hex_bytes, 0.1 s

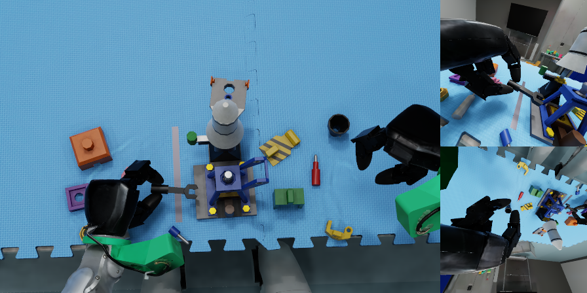R 218 850 223, -33 93 -17, -78 -17 61, 19, tips -2 70 133, -2 96 131, -43 38 56. L -105 980 226, 44 77 46, -8 54 -83, 15, tips 11 -77 130, 10 -94 131, -37 -38 67. Camera 1040, 0 96 29, 100 0 0

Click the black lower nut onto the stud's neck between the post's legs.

803804801800800800BE680080080080080080080080080080281083D7CD81675FFFF800800800800800800800800800
